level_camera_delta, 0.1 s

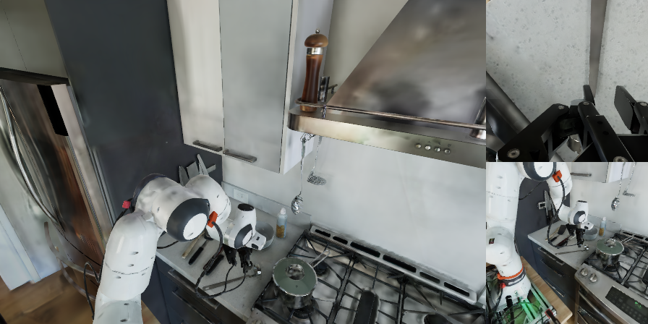R 6 926 771, -2 100 -2, -33 2 94, 30. Camera 988, 0 44 90, 100 0 0

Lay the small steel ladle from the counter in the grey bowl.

R497512496502499498501
